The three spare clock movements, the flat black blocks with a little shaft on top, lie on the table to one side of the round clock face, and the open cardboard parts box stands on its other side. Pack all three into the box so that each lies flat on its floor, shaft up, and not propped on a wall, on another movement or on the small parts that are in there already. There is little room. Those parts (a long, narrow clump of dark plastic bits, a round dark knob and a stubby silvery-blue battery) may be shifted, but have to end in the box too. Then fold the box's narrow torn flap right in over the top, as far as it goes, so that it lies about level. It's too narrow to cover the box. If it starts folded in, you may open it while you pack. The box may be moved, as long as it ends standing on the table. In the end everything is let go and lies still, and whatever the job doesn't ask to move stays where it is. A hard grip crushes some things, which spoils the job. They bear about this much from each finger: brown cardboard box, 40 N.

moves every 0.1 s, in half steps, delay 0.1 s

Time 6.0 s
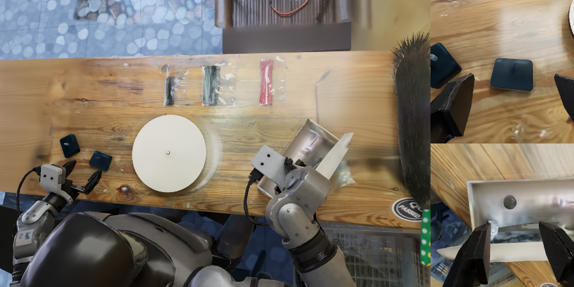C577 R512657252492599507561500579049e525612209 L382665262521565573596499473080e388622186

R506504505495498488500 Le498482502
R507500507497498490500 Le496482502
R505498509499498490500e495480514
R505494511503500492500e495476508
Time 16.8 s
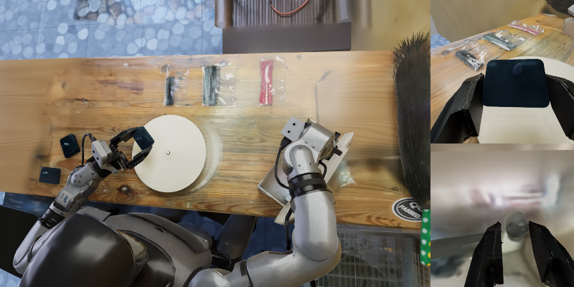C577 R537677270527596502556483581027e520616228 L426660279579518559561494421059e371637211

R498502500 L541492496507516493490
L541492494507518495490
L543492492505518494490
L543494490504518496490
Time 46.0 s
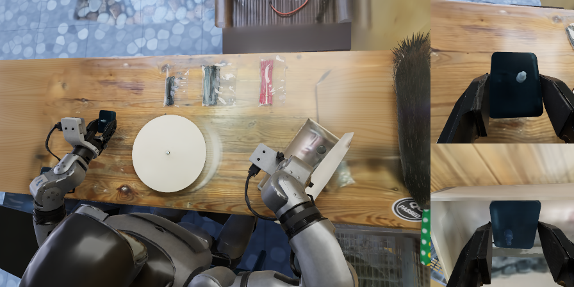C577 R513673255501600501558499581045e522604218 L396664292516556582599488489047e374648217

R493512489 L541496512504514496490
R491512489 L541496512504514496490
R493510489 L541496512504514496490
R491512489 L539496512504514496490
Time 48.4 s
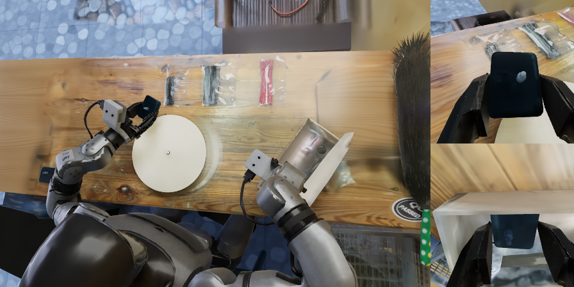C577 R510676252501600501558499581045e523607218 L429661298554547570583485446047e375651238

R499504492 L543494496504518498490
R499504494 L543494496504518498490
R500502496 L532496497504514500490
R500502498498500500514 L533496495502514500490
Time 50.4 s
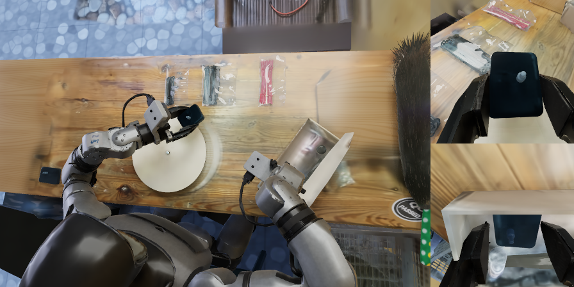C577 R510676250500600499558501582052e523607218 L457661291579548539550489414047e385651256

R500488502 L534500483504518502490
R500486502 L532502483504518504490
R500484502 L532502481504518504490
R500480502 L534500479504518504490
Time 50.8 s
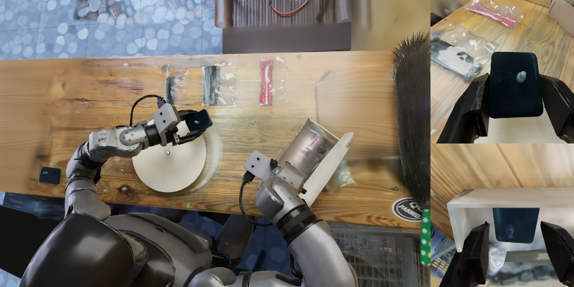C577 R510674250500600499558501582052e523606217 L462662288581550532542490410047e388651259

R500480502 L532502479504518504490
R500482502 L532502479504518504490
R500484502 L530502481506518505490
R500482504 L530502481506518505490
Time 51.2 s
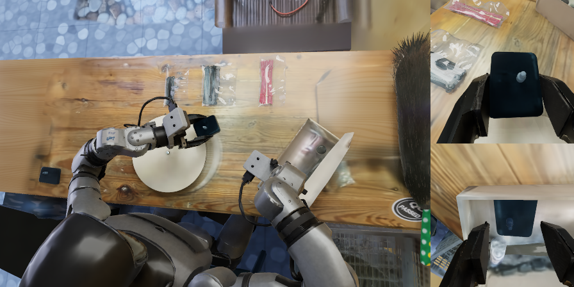C577 R510672250500600499558501582052e522605216 L467663284582552524533491406047e392651262

R502478504 L530504481505518507490
R502476504 L530504479505518507490
R500478502 L528506476505518507490
R500480502 L528506476505518507490
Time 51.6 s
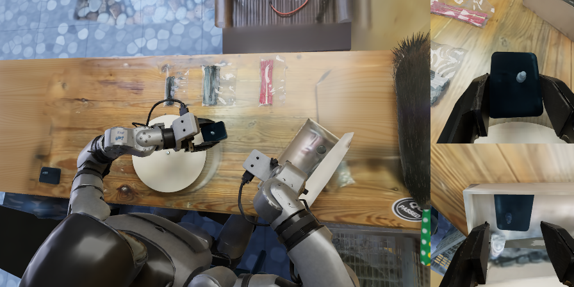C577 R510668251500600499557501582052e522603216 L471665281582555517525492403047e395651264

R500480502 L528504478505516507490
R502478502 L528506480505516507490
R502476502 L526510480505516507490
R502476502 L526510480505516507490
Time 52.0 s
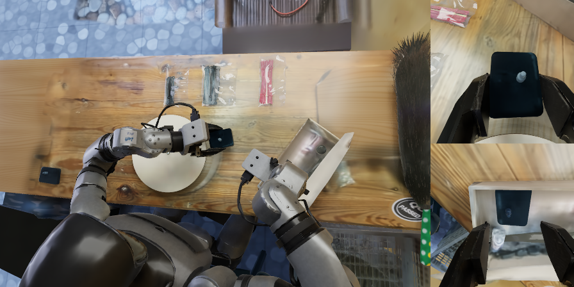C577 R510665251500600499557501582052e522602215 L475668277581558510517493402047e399651266

R500478500 L526510478507516507490
R500478500 L526510478507516507490
R500482500 L520506484508514505490
R502478502 L517508486506512505490
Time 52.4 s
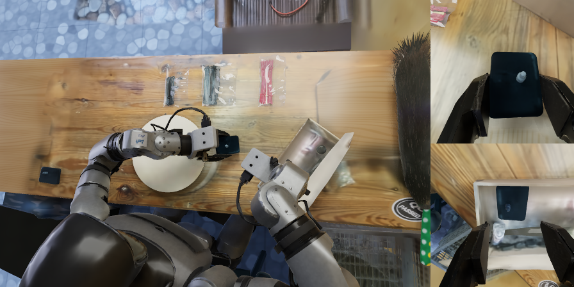C577 R510661251500600499557501582052e521600214 L479671273578562504509495401047e403652267

R502474500 L519510486508512503490
R502468502 L522512484508514503490
R502474500 L521508488508512503490
R502484500 L519508490506510501490
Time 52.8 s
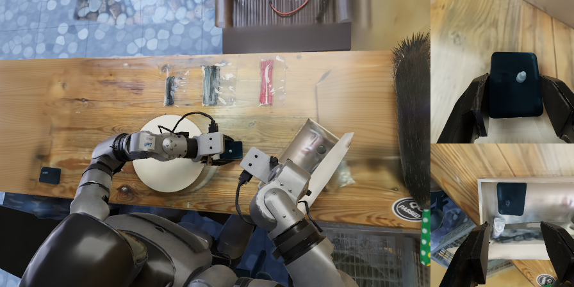C577 R509657251500600499557501582052e521598213 L480675270576565500504496400047e405652268

R504492500 L517512492506508501490
R504496502 L512506497506506499490
R502496504 L504504496506506503490
R502496504 L500504496504504504523
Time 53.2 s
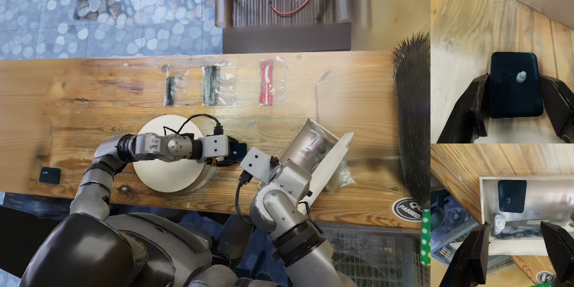C577 R510656250500600499557501582052e521598213 L483676270577564499501497400047e406652268

R502496504 L498506496504504504523
R502498504 L500502498504504504517
L498504502504502504500
L494496501
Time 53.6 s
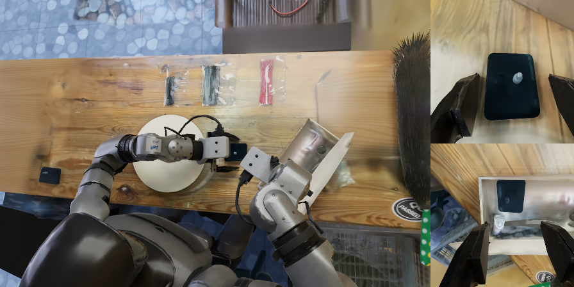C577 R510656251500600499557500582052e521598213 L483676269577564498500497400068e407652268

L490486501
L486476503
L486466501
L492460499503502494500
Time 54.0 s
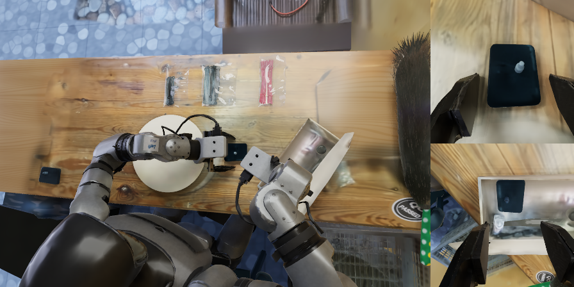C577 R510656251500600499558500582052e521598213 L480676269574567499500497400069e406651268

L494458501499500490500
L489460505497496488500
L485462509493494487500
L483462508493494487500
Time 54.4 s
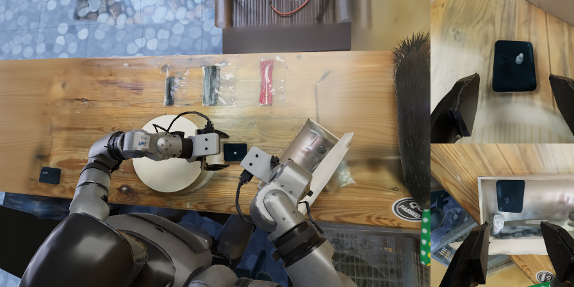C577 R510656251500600499558500582052e521598213 L477672270575566499502496400069e403650269

L487464509495494486500
L487468507495494486500
L485470507493494485500
L483468506493494485500
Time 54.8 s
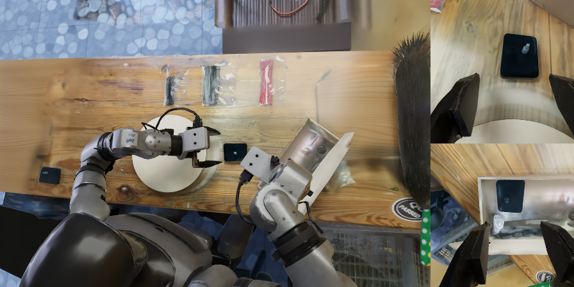C577 R510656251500600499558500582052e521598213 L472670272577564501508492401069e398650267

L481468508495494486500
L481468508495494486500
L485470509495494486500
L485470507495492486500
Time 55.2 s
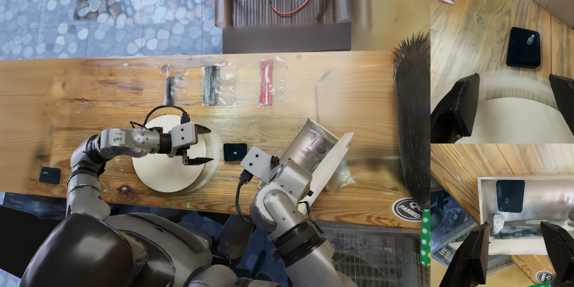C577 R510656251500600499558500582052e521598213 L466668274578562502513487402069e392649264

L483472506497492486500
L479472508497492486500e462484480
L479472510497494486500e464482479
L487472507497496486500
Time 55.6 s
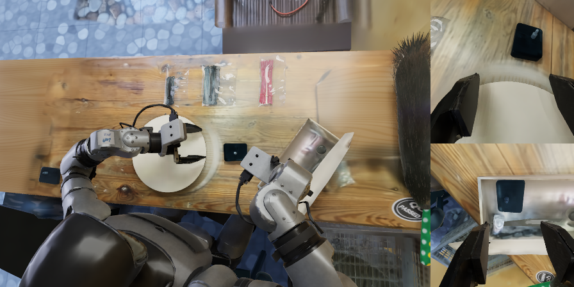C577 R510656251500600499558500582052e521598213 L461667275580560504518482403069e386647260

L489472507499494486500
L483474506499492488500
L479476508499492488500
L485474509501494488500
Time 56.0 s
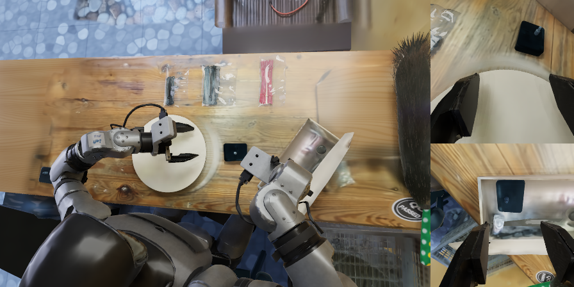C577 R510656251500600499558500582052e521598213 L456666276582558506523478405069e381645256

L483474508501494488500
L479476510501494488500
L477476510501492490500
L477474512503492490500
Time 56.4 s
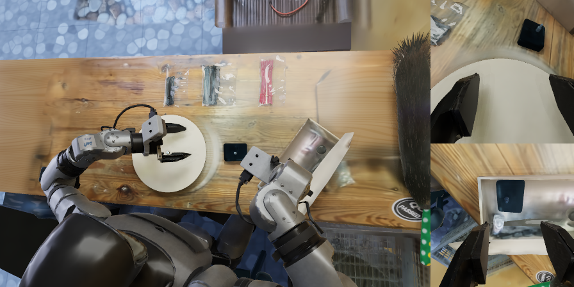C577 R510656251500600499558500582052e521598213 L451666276583555508526474407069e377644252

L477476510503492490500
L479478508503494490500
L479478510505492490510
L477478512505492490510
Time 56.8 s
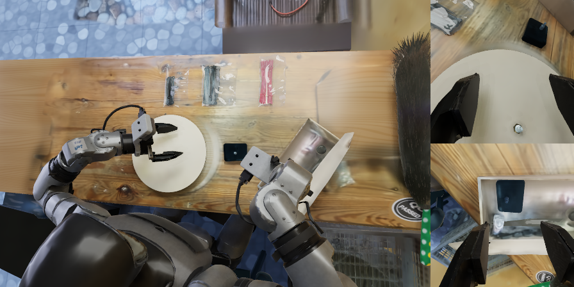C577 R510656251500600499558500582052e521598213 L446665277583554512531472409071e373643246

L475478510503492490505
L475478510505492492500
L473482510503492492500
L473482510505492492500
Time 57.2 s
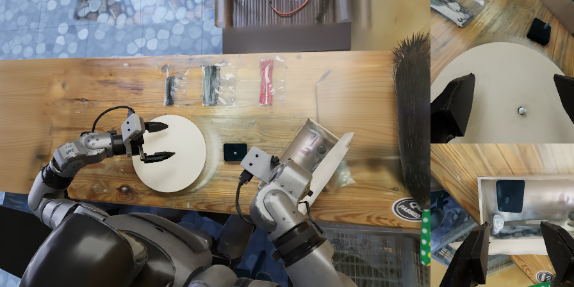C577 R510656251500600499558500582052e521598213 L441664278584553515535470411078e371642241

L477482510505492492500
L475484510505492494500
L473484506505494494500
L471486505505492494500
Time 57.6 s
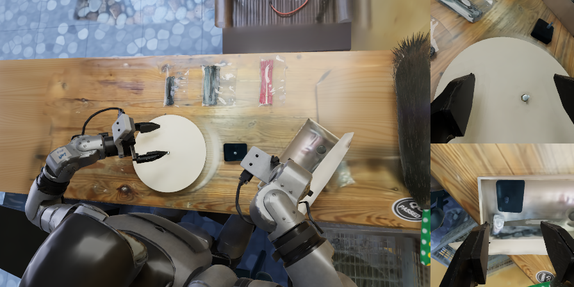C577 R510656251500600499558500582052e521598213 L435664278584552519539468414078e370642236

L471486507505492494500
L469486507505492494500e493486471
L475486508504494496500e492486477
L475486508504494496500
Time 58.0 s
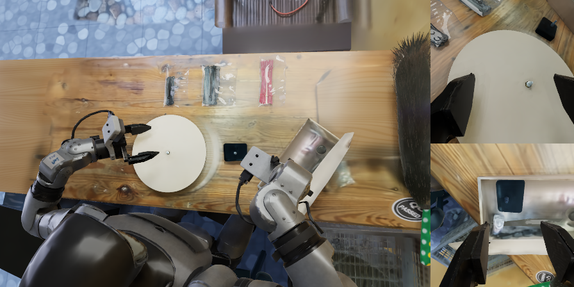C577 R510656251500600499558500582052e521598213 L429664278583551523543467416078e369641230

L475486506504494496500
L470490503504492496500
L469488505504490496500
L467488505504492496500
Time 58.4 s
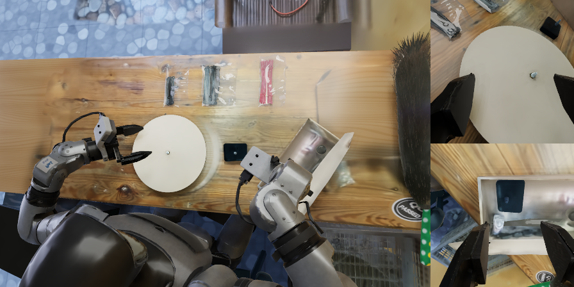C577 R510656251500600499558500582052e521598213 L424663278582551526547466419078e368640226

L468488503504492496500
L468490503504492498500
R496500502500498500518 L468490503506492499500
R492500503500494500518 L468490501506492499500
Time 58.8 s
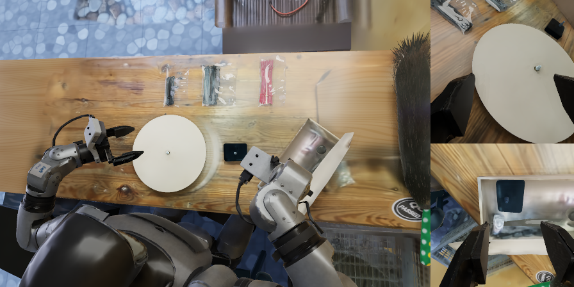C577 R510656251500600499558500582056e521598213 L419663278581550530551466421078e369639222

R489500505500492500510 L466492501506492499500
R487502507500492500500 L466492501504492500500
R485502507500490500500 L466492501504492500500
R486502505500492502500 L466492499504492500500
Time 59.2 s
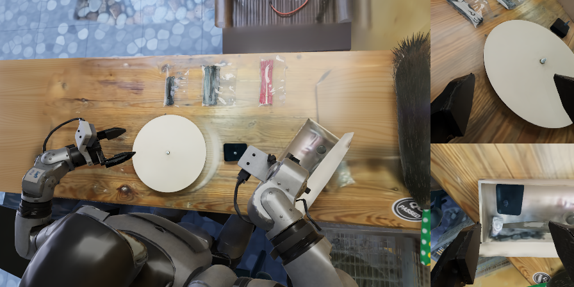C577 R509656252501600500555500584069e520598214 L413663277579550535555466424078e369638217

R486502503500492502500 L466492499506492501500
R486502505500492502500 L466492499506494501500
R486504505498490502500 L466492499504494502500
R486504505498490502500 L466494497504492502500
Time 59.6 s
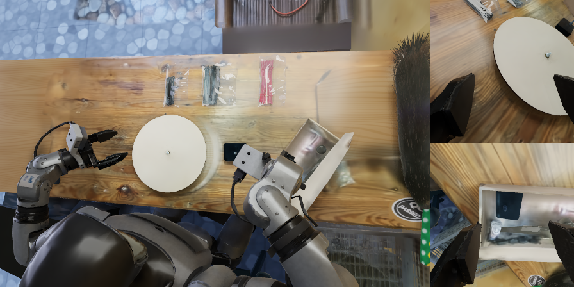C577 R507656253501600501551499586069e520597215 L407663276577551538559466427078e370637214

R486504505498492502500 L466494497504492502500
R487502507500492500500 L464494495506492503500
R487502507500492500500 L464494497506492503500
R488504505498492500500 L464494495506492503500
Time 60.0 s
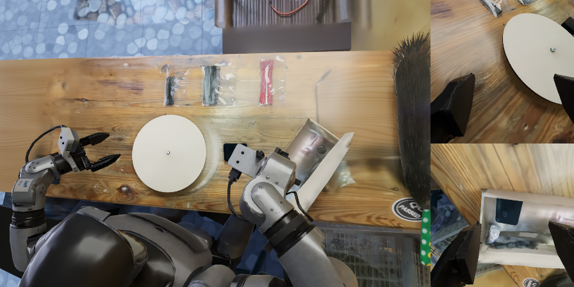C577 R504656254500600500546499589069e519597217 L401663275575551542563466430078e370636211

R486504505498492502500 L464494495504492504500
R487504507498492502500 L462494495504492504500
R492502503 L474494498504496502500
R492502503500494500500 L474494496506496503500
